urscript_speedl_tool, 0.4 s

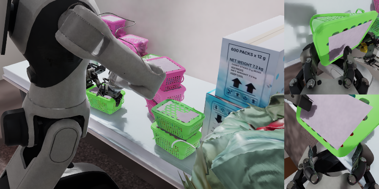R -190 741 1284, -38 79 49, 90 44 -2, 109. L -265 740 1400, 41 83 -38, 69 -55 -47, 66. Camera 833, -1 49 87, 100 1 0

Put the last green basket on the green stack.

speedl(in_tool([0.038, -0.037, -0.061, 0.01, 0.01, 0.00]), a=5) # right
rq_move(24) # right
speedl(in_tool([-0.003, 0.046, -0.064, 0.01, -0.01, 0.01]), a=5) # left
rq_move(127) # left
